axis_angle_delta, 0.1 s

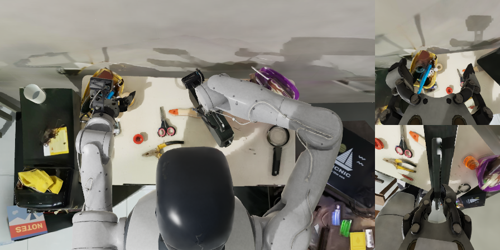R 391 -80 214, -1 1 -100, 51 -86 -1, 14. L 457 242 247, 81 -13 -57, -14 -99 2, 121. Camera 81 5 1758, 17 0 -99, -1 -100 0

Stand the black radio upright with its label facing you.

right position: 1.0 1.2 0.2; rotation: 0.04 0.00 -1.00 12.9; gripper: 0.0
